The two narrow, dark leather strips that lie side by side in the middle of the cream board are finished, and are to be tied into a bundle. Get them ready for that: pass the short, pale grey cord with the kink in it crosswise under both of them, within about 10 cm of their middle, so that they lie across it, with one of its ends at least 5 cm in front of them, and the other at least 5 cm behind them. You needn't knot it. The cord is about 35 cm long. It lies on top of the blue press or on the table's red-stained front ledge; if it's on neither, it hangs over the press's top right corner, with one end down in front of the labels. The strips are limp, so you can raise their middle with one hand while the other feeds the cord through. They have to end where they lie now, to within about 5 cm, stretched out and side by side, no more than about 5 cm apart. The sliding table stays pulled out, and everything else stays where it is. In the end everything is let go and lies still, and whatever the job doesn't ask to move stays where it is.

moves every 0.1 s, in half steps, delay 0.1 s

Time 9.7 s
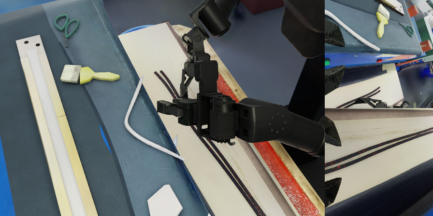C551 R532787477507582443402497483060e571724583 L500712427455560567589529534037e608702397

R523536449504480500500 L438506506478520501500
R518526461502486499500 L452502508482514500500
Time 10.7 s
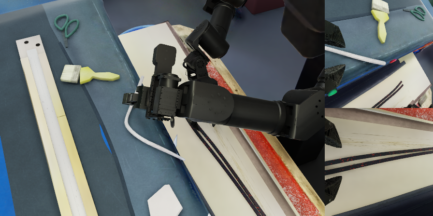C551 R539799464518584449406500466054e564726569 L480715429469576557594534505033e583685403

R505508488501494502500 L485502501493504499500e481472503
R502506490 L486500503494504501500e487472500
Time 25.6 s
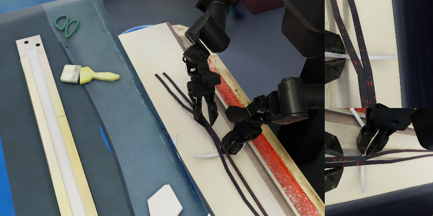C551 R540786459520584450408499461021e556722568 L553805445452587485469500595009e661728455

hold
hold
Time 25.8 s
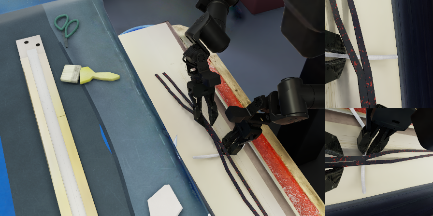C551 R540786459520584450408499461021e556722568 L553805444452587485469500595009e661728455

hold
hold
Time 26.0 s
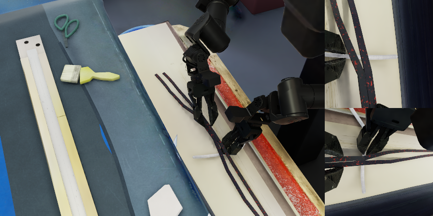C551 R540786459520584450408499461021e556722568 L553805445452587485470500595009e661728455

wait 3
L501498502500500500514
L501498502500500500509
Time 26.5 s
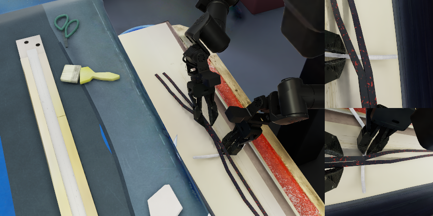C551 R540786459520584450408499461021e556722568 L554805444452587485469500595010e661728455

L512490505500506500516
L522484507500510500511e526490455
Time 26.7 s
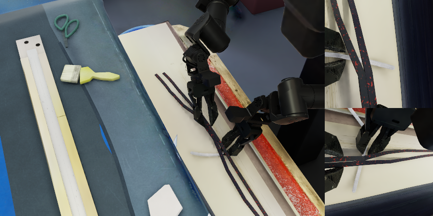C551 R540786459520584450408499461021e556722568 L554804445452587485471500596018e662727453

L540472506500516500510e544478438
L552462499498522501506
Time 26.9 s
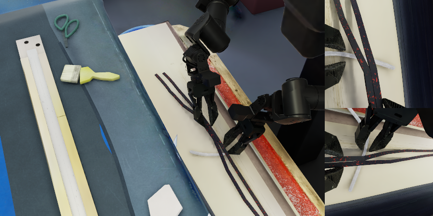C551 R540786459520584450408499461021e556722568 L558802445451587488476500597025e666725448

R500520500 L553454490500520500519
R500542500 L552452474499516498517
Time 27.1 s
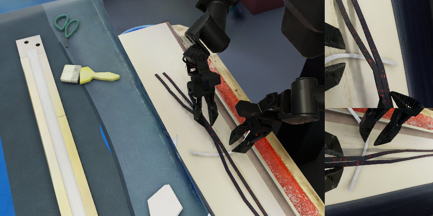C551 R539787459520584450408498461021e557723568 L563797446451587493484499599032e671722443

R504554503 L542452468498514501512
R508554502 L543452470498514501520
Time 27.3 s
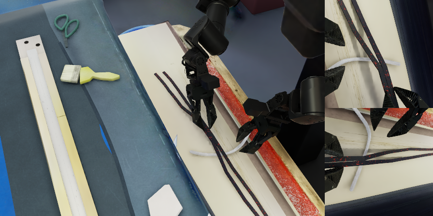C551 R538793459520584450408498461021e557723567 L567792443450586495489499599043e676718438

R507552501 L547450468499514498517
R508550502 L547452468499512498513
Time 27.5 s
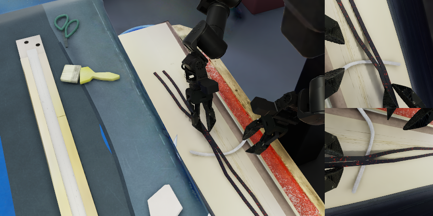C551 R538798459520584450408498461021e558724567 L572787440450587498494499600055e680714433

R508548502 L524472478498506501505
R507548501 L510492493
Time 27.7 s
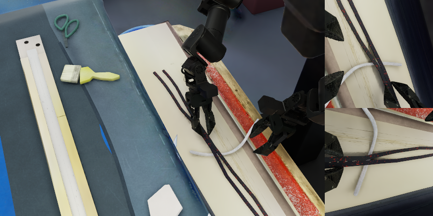C551 R538802459520584450408498461021e559724566 L575784438450587499497500600059e682711431

R509530500502500499509
R508512502
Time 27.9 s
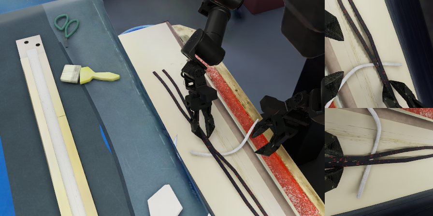C551 R539805459520584450408499461022e560724565 L576784438450587499497499600059e683710430

R507504501
R505504502
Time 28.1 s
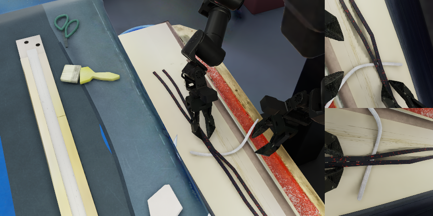C551 R539805459520584450408499461022e560724565 L576784438450587499497499600059e683710430

R505504502
R505504502500500500515
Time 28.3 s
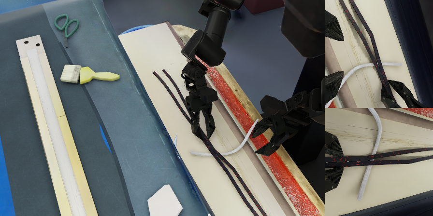C551 R539806459520584450408499461022e560724565 L575784438450587499497499600059e683710430

R505502502499500498515
R503502501499500498512
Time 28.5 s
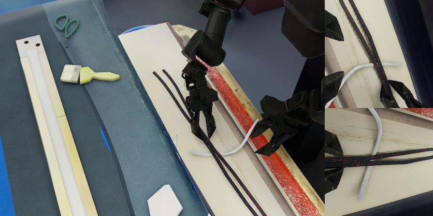C551 R539806459520584450408499461032e560725565 L575784438450587499497499600059e683710430

R500500500500500500505
hold
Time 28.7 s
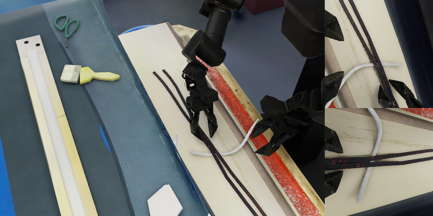C551 R540806459520584450408499461036e560725565 L575784438450587499497499600059e683710430

hold
hold
